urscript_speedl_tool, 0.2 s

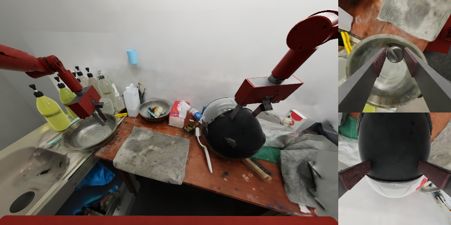R 310 293 371, -2 97 25, -99 2 -15, 94. L -342 405 454, 23 97 4, 18 0 -98, 35. Base. Head 0 38. Camera 540, 0 61 79, 100 0 0

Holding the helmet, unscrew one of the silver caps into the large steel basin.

speedl(in_tool([0.000, 0.000, 0.000, 0.00, 0.00, 0.00]), a=5) # right
rq_move(0) # right
speedl(in_tool([-0.207, -0.065, 0.130, 0.07, -0.14, 0.03]), a=5) # left
rq_move(197) # left
set_base([0.000, 0.000, 0.00])
set_head([0.00, 0.00])
